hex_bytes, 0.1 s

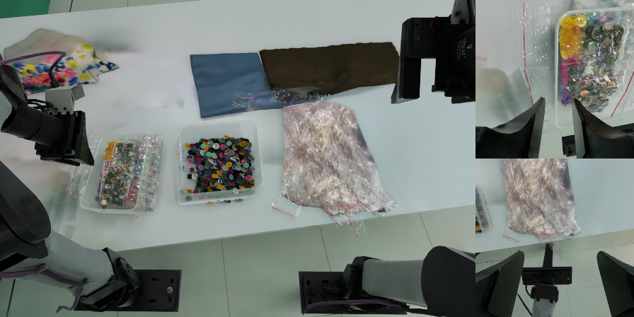R 286 376 282, 3 87 48, 100 -2 -2, 87. L -344 608 281, 21 95 21, 98 -20 -8, 33. Camera 701, 0 91 42, 100 0 0

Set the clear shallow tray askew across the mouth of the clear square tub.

800800800800800800000800800800800800800A1F
